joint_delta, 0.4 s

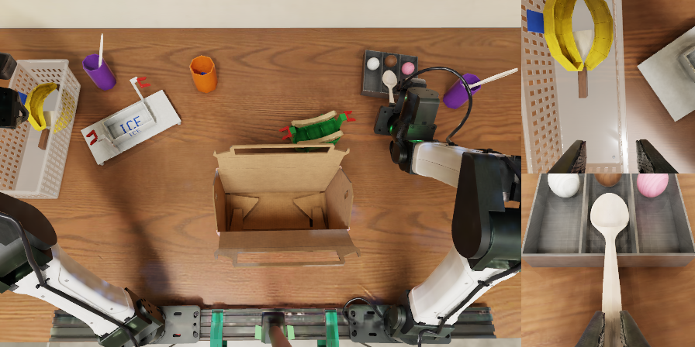R joints -3 113 53 20 4 3, 485 -298 43, 76 -13 -64, -16 -99 1, 10. L joints 35 117 117 -71 9 39, 388 501 197, 34 5 -94, -6 -100 -8, 31. Camera 61 33 788, 33 -1 -94, 0 -100 1

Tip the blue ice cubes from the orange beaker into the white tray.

R500500500500500500490 L449374312611560448501
